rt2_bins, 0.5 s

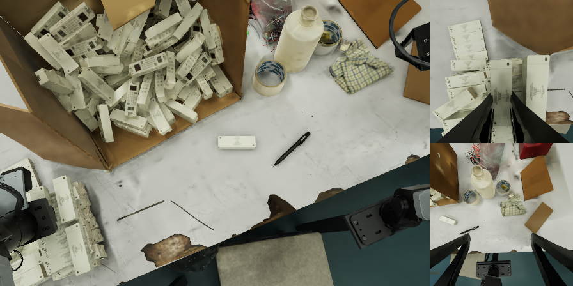R 269 -357 304, 47 -2 -88, -2 -100 1, 98. L 279 406 124, 33 -1 -94, -2 -100 0, 27. Camera 100 106 754, 29 -12 -95, -37 -93 0

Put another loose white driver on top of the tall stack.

0 128 128 128 128 128 128 0 128 128 128 128 127 128 139
